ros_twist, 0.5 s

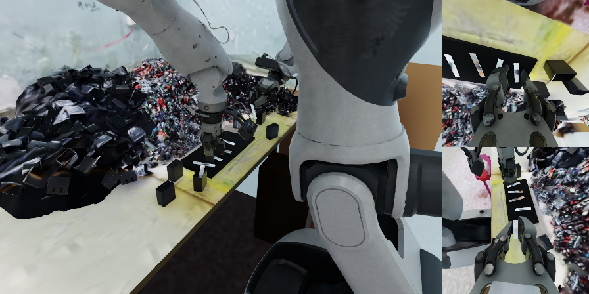R 260 -158 124, 16 89 -42, 98 -18 0, 9. L 269 89 45, 0 0 -100, -25 97 0, 23. Camera -111 654 472, 45 -73 -51, -85 -53 0

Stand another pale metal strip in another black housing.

right_twist: {linear: {x: -0.063, y: 0.006, z: 0.022}, angular: {x: 0.00, y: 0.00, z: 0.00}}
right_gripper: {position: 0.000}
left_twist: {linear: {x: 0.000, y: 0.000, z: 0.000}, angular: {x: 0.00, y: 0.00, z: 0.00}}
left_gripper: {position: 0.025}
